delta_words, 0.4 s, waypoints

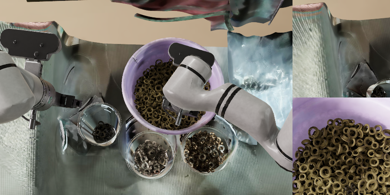R 86 977 267, 3 100 9, 96 0 -30, 4. L -187 811 244, 3 98 21, 99 0 -13, 64. Camera 1063, 0 95 30, 100 0 0

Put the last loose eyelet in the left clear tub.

R left 23 up 70 near 40 tipaway 2 ccw 7 close 4 L tipaway 0 open 1
